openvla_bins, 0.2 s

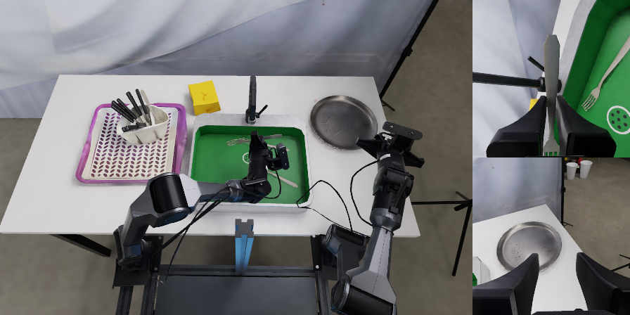R 418 -48 802, 37 -46 81, 91 37 -21, 39. L 80 -55 951, 11 -65 75, 23 75 62, 10. Camera 974, 0 -47 -88

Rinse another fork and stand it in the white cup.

128 128 128 128 128 128 103 112 128 131 122 130 126 0
